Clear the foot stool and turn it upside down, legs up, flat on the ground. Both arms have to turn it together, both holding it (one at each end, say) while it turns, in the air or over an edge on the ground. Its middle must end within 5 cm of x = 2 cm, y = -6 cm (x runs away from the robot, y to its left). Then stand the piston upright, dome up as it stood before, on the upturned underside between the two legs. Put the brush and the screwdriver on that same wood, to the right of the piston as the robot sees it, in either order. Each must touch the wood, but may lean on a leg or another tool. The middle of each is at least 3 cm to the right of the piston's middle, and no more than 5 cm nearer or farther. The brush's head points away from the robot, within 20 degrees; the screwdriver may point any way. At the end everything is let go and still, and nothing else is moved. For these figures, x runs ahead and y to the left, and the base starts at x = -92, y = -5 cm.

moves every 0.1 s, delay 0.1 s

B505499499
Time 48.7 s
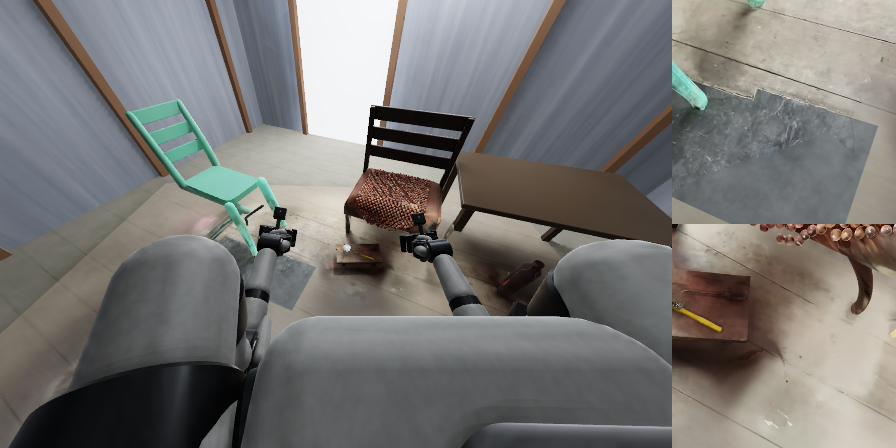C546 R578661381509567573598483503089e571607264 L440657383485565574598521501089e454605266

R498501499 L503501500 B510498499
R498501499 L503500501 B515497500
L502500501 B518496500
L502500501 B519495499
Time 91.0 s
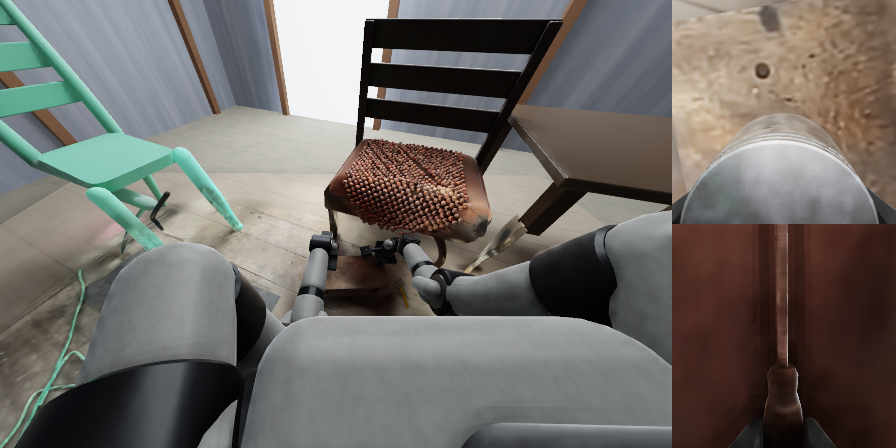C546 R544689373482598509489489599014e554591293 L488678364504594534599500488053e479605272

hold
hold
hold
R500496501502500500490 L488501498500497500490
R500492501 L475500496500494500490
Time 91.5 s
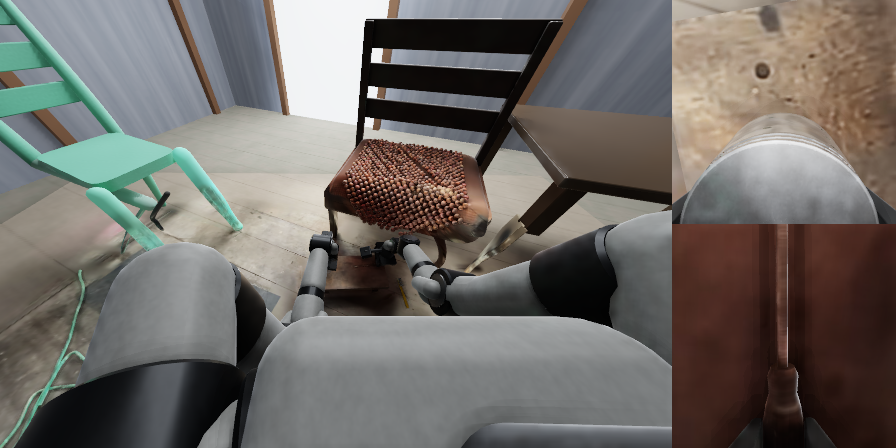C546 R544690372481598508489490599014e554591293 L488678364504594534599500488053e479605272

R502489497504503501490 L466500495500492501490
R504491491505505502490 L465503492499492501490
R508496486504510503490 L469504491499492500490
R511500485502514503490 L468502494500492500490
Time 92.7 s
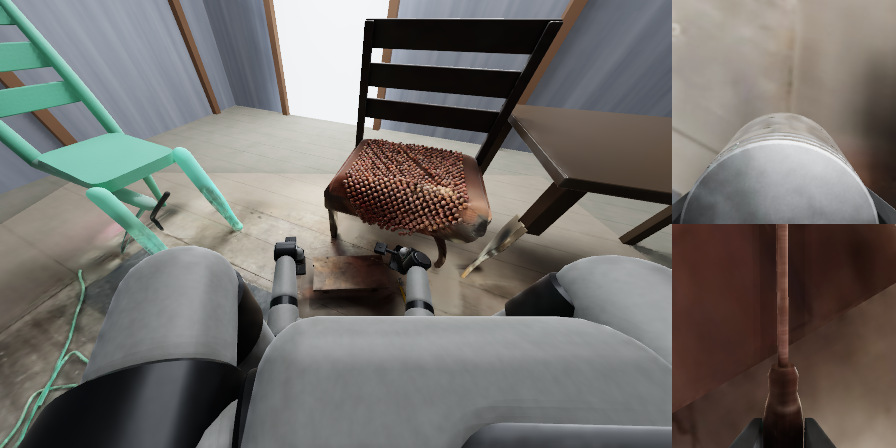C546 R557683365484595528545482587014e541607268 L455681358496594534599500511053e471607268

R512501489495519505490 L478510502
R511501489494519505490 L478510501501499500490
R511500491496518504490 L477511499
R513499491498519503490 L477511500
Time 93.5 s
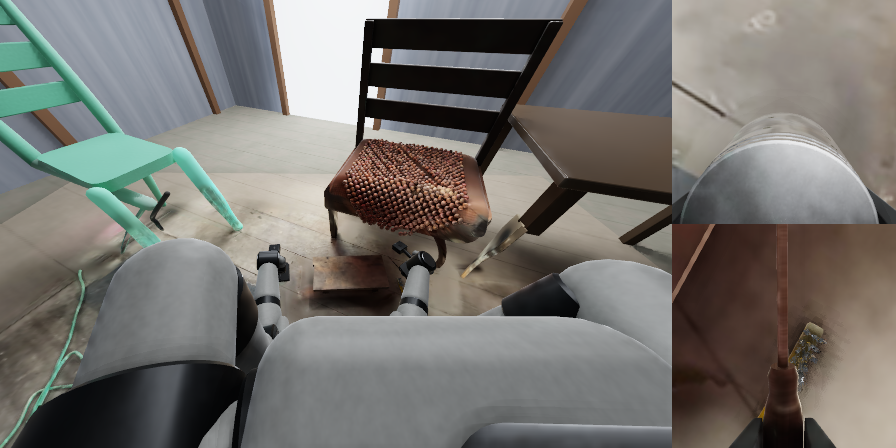C546 R569684357489596528585494552014e534605269 L439690356495594534599501513053e464605271

R519522484500518503490e508503500 L486510501502500500490
R521527483500516502490 L487509502
R522522486499513500490 L491508501
R517518494501511500490 L491507502502500501490
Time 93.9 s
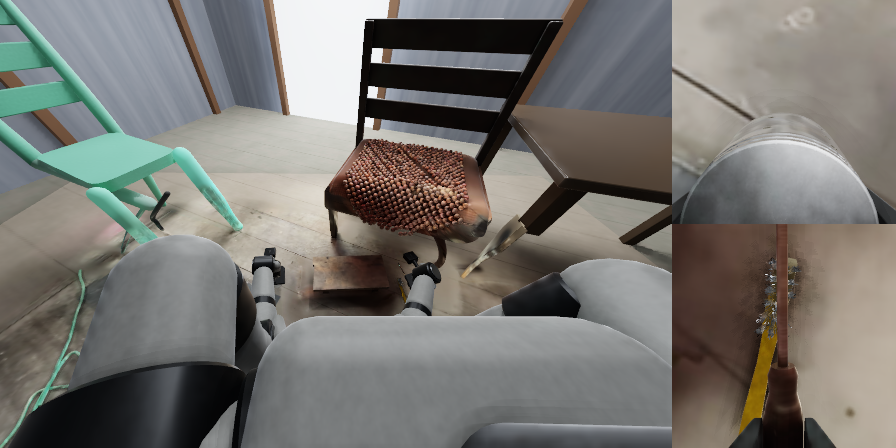C546 R576694348493595529596498529014e535605269 L434695356494593535599501514053e462604272

R515517499502510501490 L490507502
R513517499502509501490 L489507500
R514515496501507500490 L489507500501500501490
R511512499501505500490 L491505503
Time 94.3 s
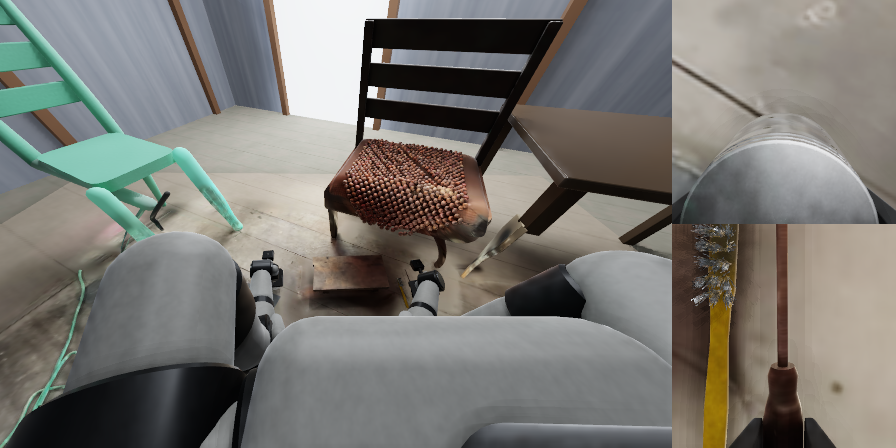C546 R581702346495595530599500515014e539604273 L431698355494593536599501514053e461603274

R508509503501504500490 L492504503
R508507503501503499490 L493502502501501501490
R508505503501503499490 L493501502
R507504502 L494502501
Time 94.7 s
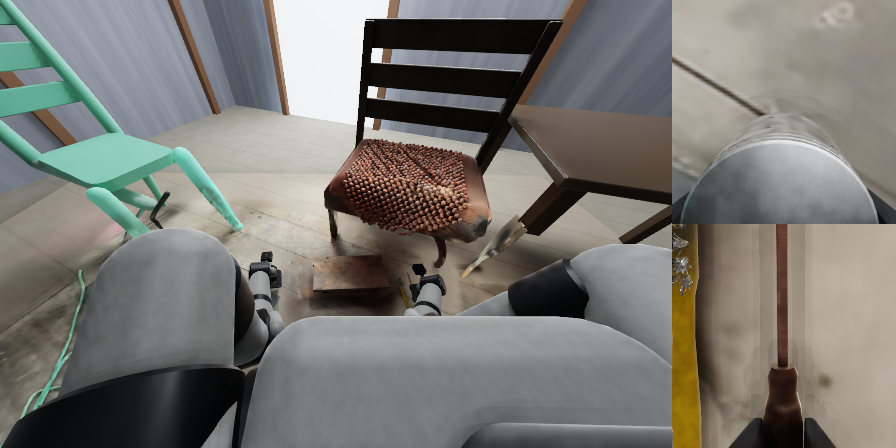C546 R582706345496595530600501509014e543603275 L429700356494593537599501514053e460601276

R506505502 L496505501
R505505503 L496506502
R504506503501501499490 L496505502
R505502504 L497502503
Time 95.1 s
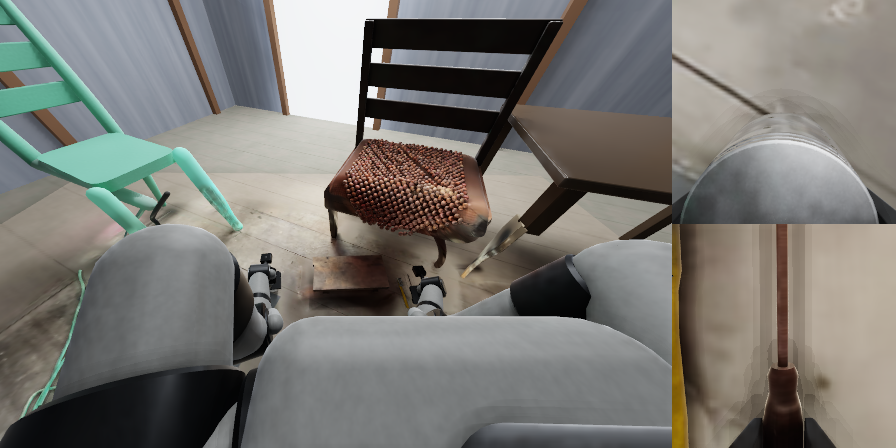C546 R583709344496595530600501508014e545603277 L429702355494593537599501514053e459600279

R504500504 L497499504
R503500501 L497499503
R503500502 L497499502
R503500501 L498500502
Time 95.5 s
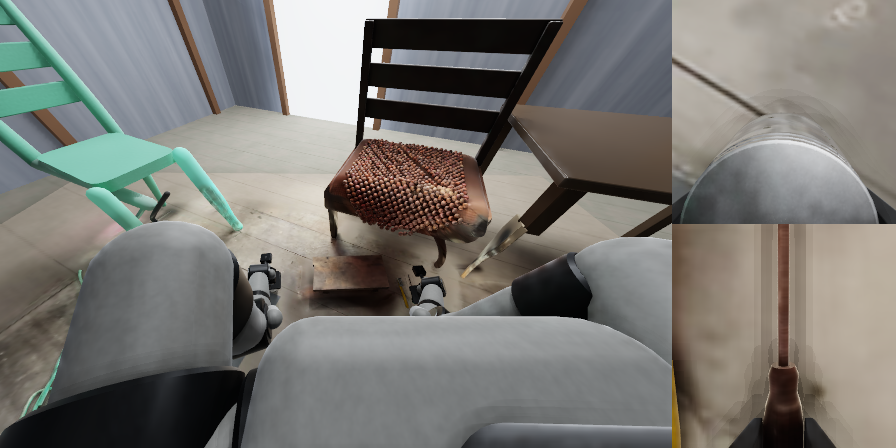C546 R583709345497595530600501508014e546602278 L429702356494592538599500514053e458599280

R503500501 L498500501
R502500501 L499499501e499502498
R502500501 L499501500
hold
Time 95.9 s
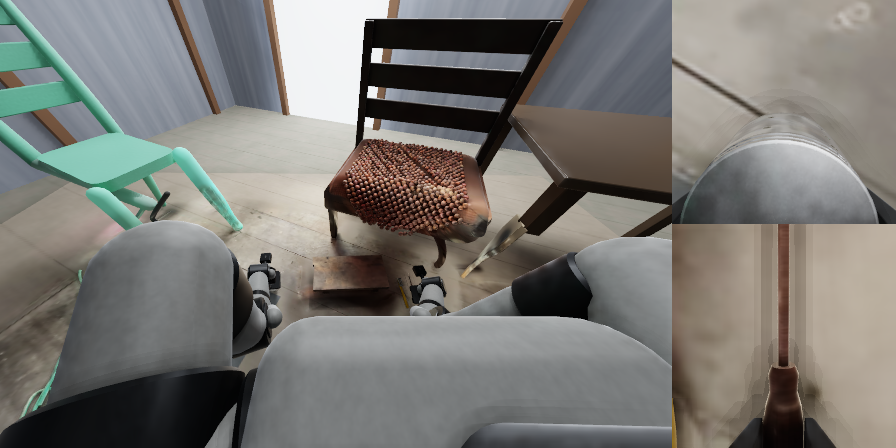C546 R584709345497595531600500507014e547602278 L428702356494592538599501514053e458599280

Le500503497
Le500503496
Le500503496
Le500503496
Le500503496
Le500503496
Le500503496
R500500500501500500514 L500499501501500500517e501504496
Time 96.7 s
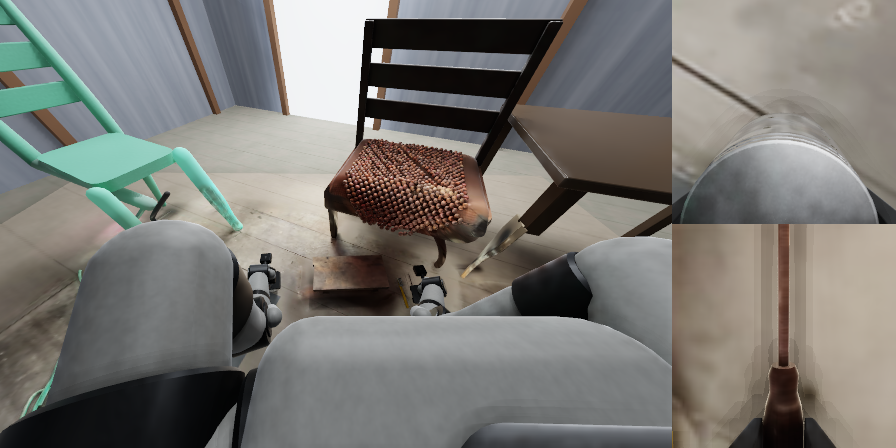C546 R584709345498595531600500507014e547602278 L428702356494592538599501513053e458598281

R500500500500500500514 L500499501501500500517e501504495
R499498499500500501513 L501498499500500500516
R499495498 L502497496
R493481510 L508484508
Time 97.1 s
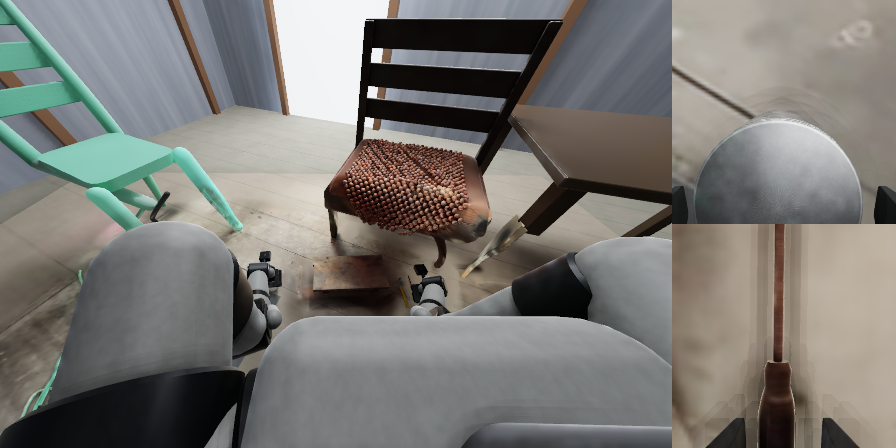C546 R585707346498595533600499507026e546602278 L427700358493592539599502514068e459599280

R483474517 L516476515
R475474518 L527478516
R471478515 L536486511
R472482508 L541493504
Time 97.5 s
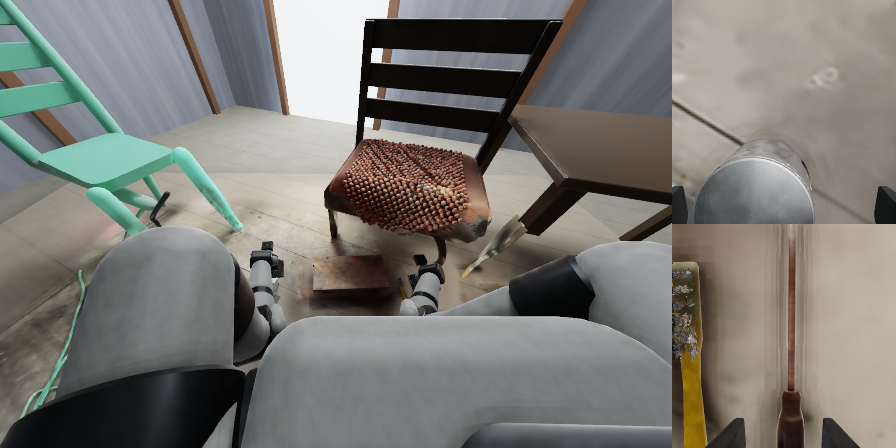C546 R582697353499595533600499507026e539602278 L432690364491591540599504513068e461601277

R473488497 L540499498
R475488494e484507481 L539498498
R474486495499499501500e488510478 L541495502
R483494493 L529496501
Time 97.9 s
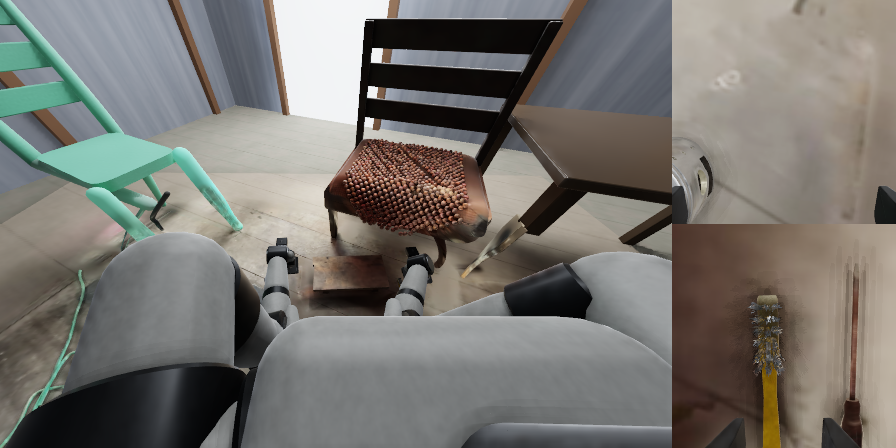C546 R573690354499595532600499507026e531601275 L445688365492592539599503514068e468603276

R488497494499497499540 L527498499499502500500
R493500494499497498540e497504491 L516500497e505504495
R493500497500498500540e495501497 L509502496e502503496
R491496500500497499531 L516499498500503501500
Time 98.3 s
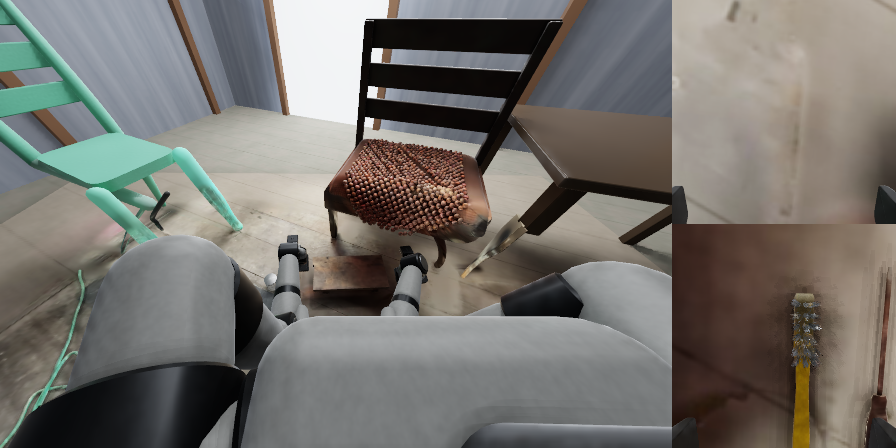C546 R568687354499595532599497511065e529603271 L455686367493592539599503511068e472604275

R490495502500497500519e491498499 L515499498e506503495
R491499499500498501508 L513501497
R495500500e493497502 L503502496499500500522e502502498
R494500503501493497500 L507501497499506503522
